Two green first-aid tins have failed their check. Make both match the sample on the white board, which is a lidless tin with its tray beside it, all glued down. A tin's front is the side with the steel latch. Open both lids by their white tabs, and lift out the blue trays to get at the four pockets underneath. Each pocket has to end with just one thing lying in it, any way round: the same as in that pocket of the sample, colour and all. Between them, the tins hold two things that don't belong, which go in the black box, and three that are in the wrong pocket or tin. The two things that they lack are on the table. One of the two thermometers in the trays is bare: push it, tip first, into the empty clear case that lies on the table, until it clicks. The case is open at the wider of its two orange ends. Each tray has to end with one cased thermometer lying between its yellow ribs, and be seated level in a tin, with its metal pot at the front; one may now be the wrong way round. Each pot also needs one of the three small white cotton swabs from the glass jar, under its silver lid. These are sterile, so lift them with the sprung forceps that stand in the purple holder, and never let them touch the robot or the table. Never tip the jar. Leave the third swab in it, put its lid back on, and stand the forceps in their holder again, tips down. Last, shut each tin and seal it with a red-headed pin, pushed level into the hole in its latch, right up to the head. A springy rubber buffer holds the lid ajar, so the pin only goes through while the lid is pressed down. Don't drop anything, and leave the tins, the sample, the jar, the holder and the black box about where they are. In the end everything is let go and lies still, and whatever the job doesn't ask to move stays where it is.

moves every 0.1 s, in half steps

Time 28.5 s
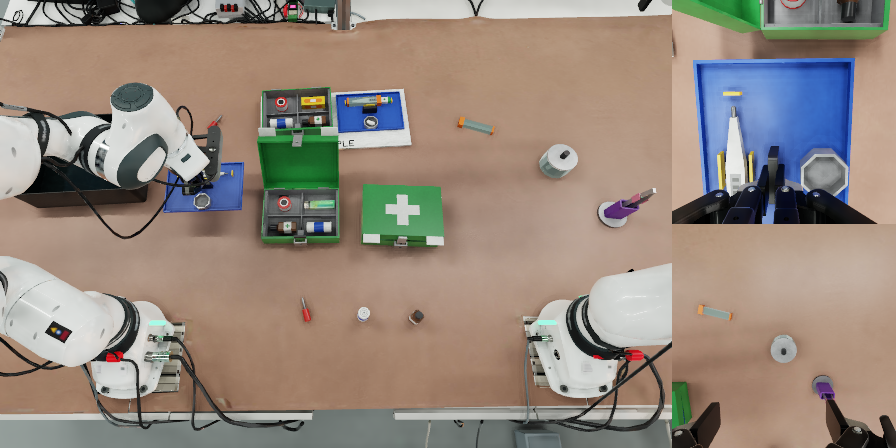C570 R653646407501600491600498494089e641592297 L412733362501600502503502400009e376589281

L460594644496504502491
L470598652496504502491
L484594624
L494590592
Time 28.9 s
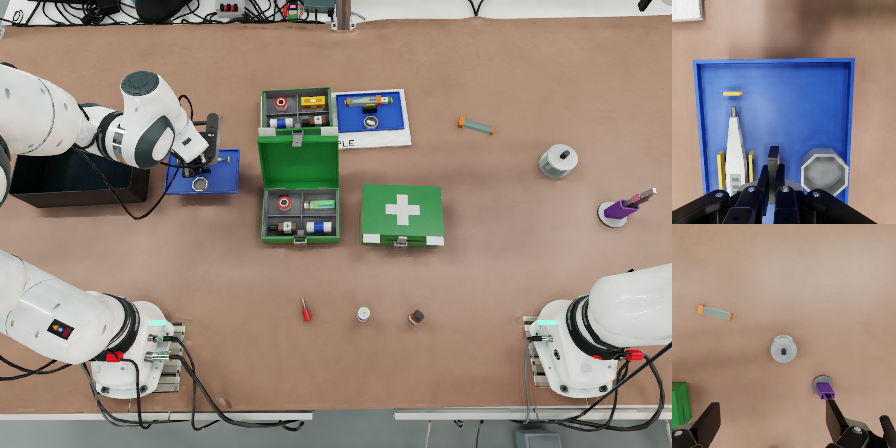C570 R653646407501600491600498494089e641592297 L406747380499600502502502400009e384594302

L504570554
L510550532
L514526520
L514512514498502494491
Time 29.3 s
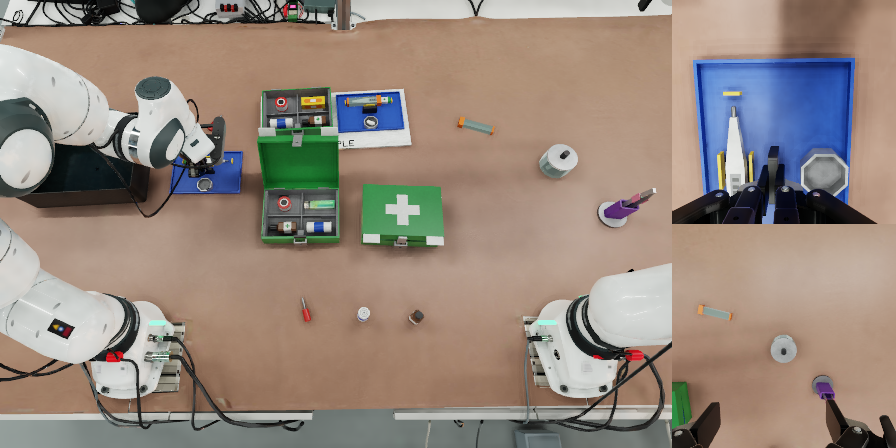C570 R653646407501600491600498494089e641592297 L405756384498600501501501400009e389599313

L514502512500502494491
L512500512
L510500510
L510500510
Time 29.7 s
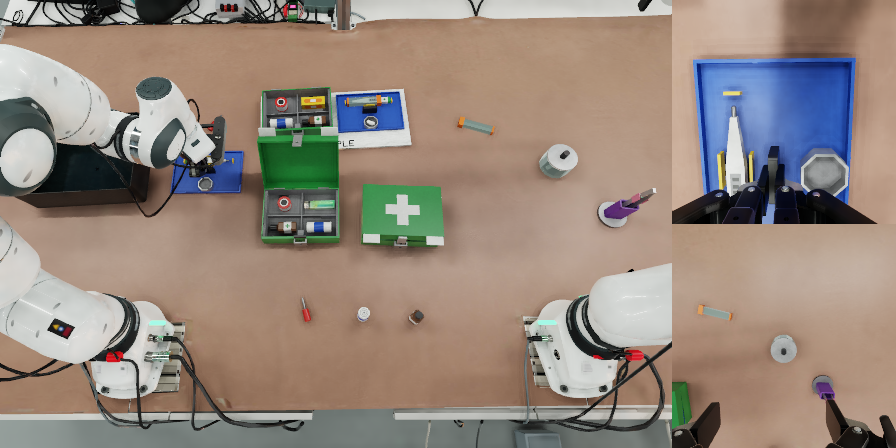C570 R653646407501600491600498494089e641592297 L405756384498600501501501400009e389600314

L510502508
L510502508
L510502508
L510502508
L510502508
L508500508
L506500508
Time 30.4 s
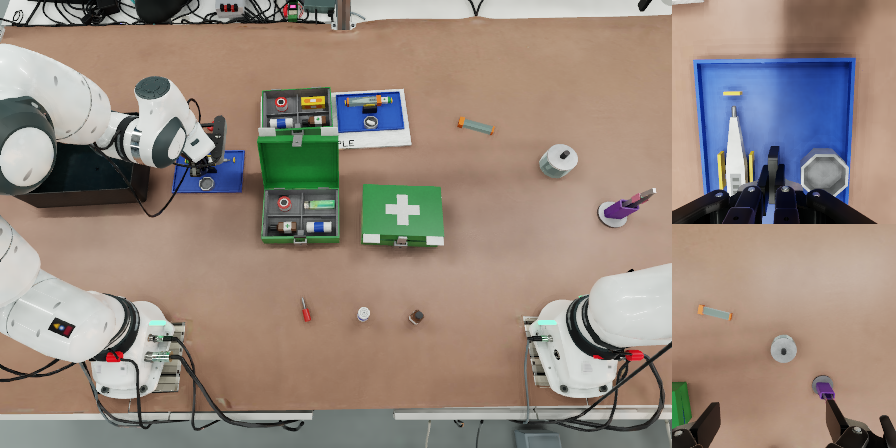C570 R653646407501600491600498494089e641592297 L406756385500600501501501400009e389600314

L504500504
hold
hold
hold
L502500500498500500514
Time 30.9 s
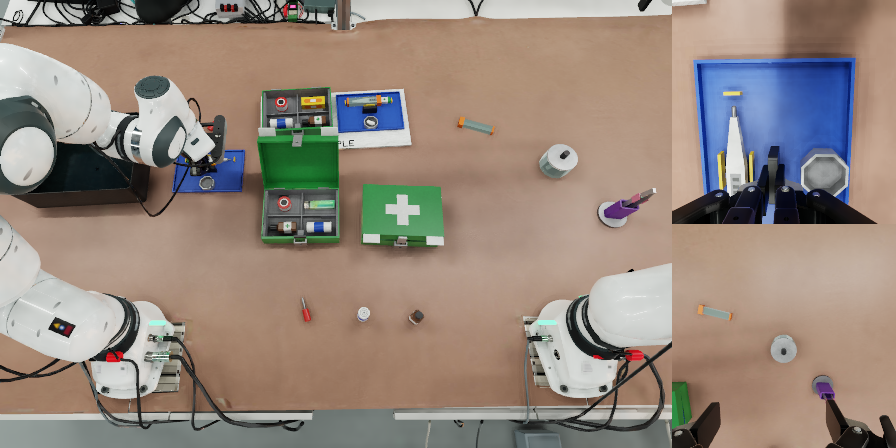C570 R653646407501600491600498494089e641592297 L406756385500600501501501400009e389600314

L500500500498500500510
L498500500498500500510
hold
hold
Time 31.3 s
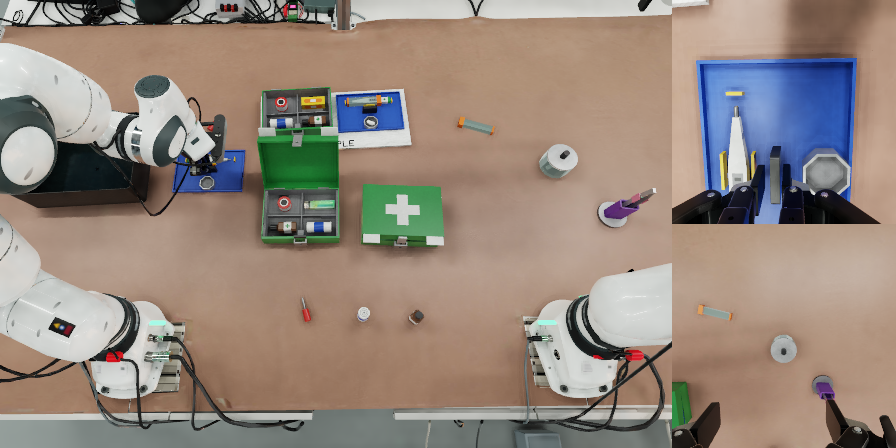C570 R653646407501600491600498494089e641592297 L406756386500600501501501400019e389600314

L498500496
L500500496
L500500496
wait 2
R492506502500498498500e498500502
R468526508498494492500e492502504
R432554514496488482500e482502508
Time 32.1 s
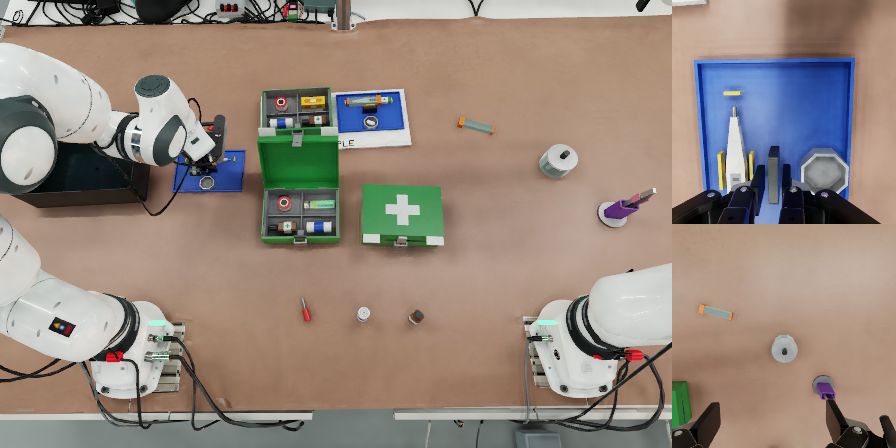C570 R651647407502600490600498496089e640592297 L406757385500600500501500400019e389600314

R388588520496478470500e470504514
R342622522498468458500e456506516
R302646512502458450500e446506516
R268660493508446446500e436508510
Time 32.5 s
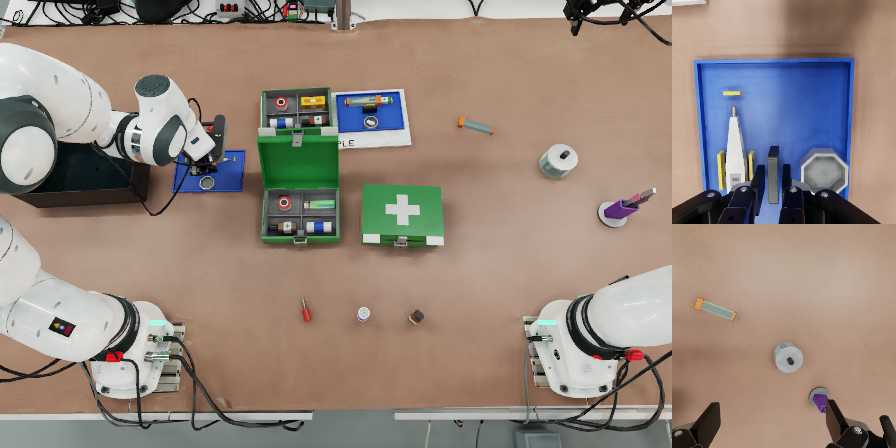C570 R631660410519598490598482509089e635593299 L406756385500600500501500400019e389600314

R332616488508458460500e452506504
R318618468514450462500e450504496
R298620446522438462500e446504486
R248640409530418462500e436506476
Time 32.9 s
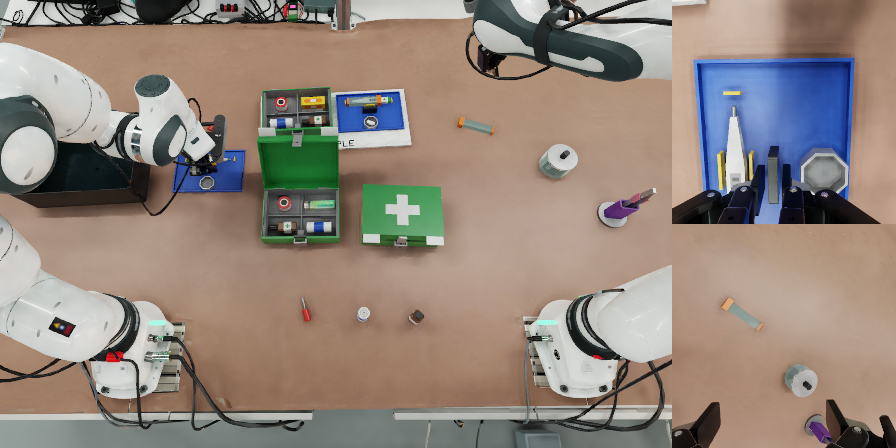C570 R593682406542590508583458536089e624594300 L406756385500600500501500400019e389600314

R304610416522436472500e450504478
R288620376524428478500e448504472
R290622348526418482500e448504466
R350590386520436490500e466502472
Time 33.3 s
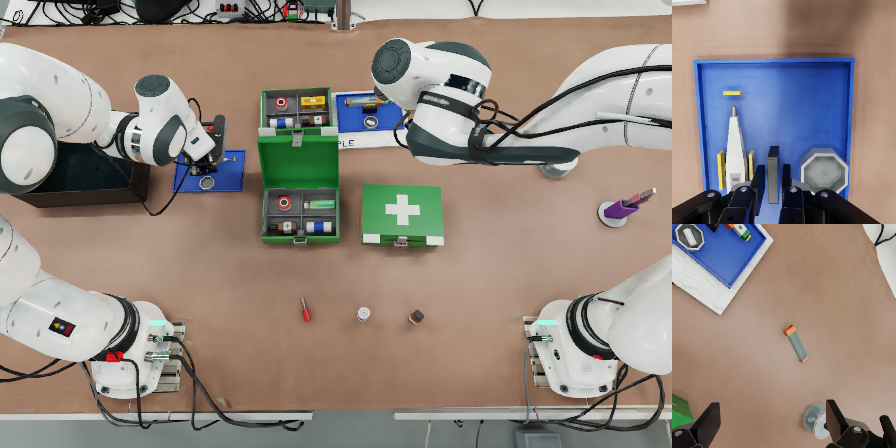C570 R557701386544582536558443558089e615595296 L406756385500600500501500400019e389600314

R338604336518428492500e460504464
R342610304516418496500e460504458
R386582350514436498500e472502466
R396592312510434498500e470504462
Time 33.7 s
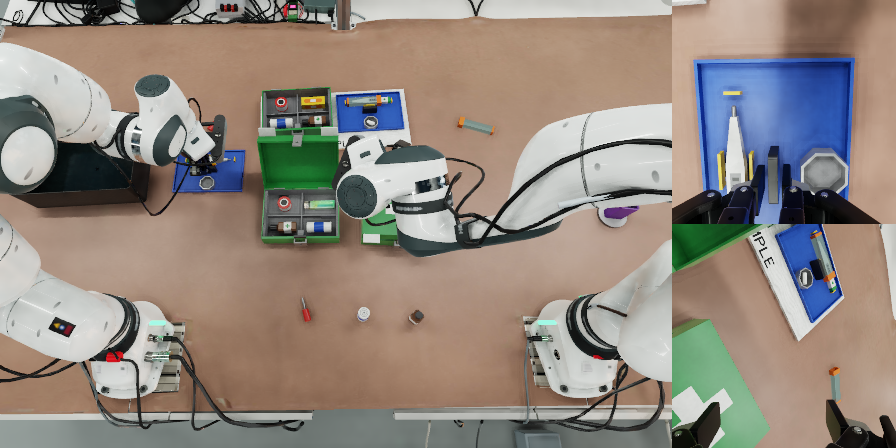C570 R534714362530578555536438570089e609596291 L406756385500600500501500400019e389600314

R414590304508432500500e474504460
R424590296504430502500e476504460
R450582312502440500500e480504462
R478558366500458500500e488502472
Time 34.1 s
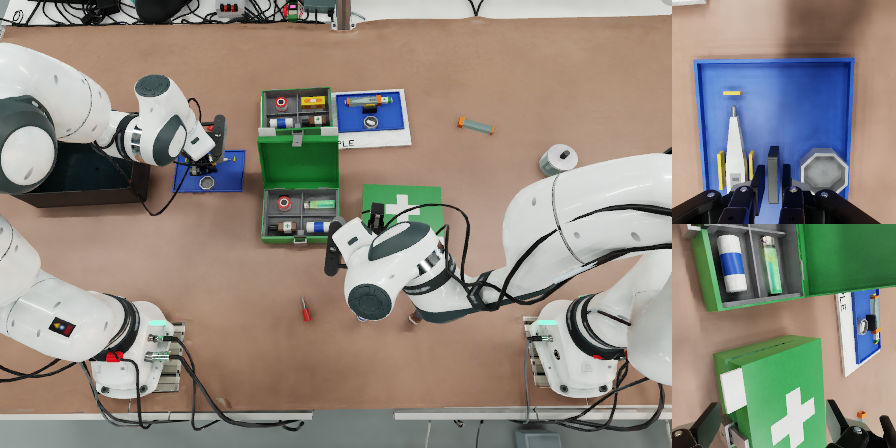C570 R521728328508577563509436576089e604597285 L406756385500600500501500400019e389600314

R494530434502476500500e496500486
R500512484502488502500
R502504506
R504504508
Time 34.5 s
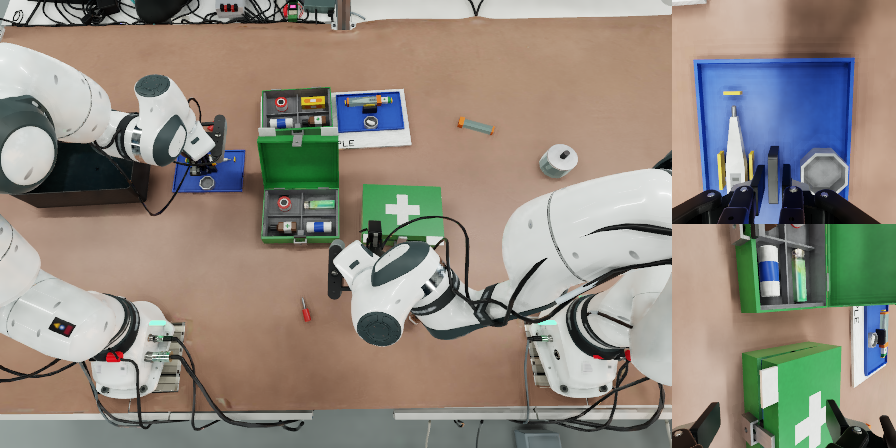C570 R520730322504577564503436576089e603597283 L406756385500600500501500400019e389600314

R506506506
R506506504
R506504502
R506504502
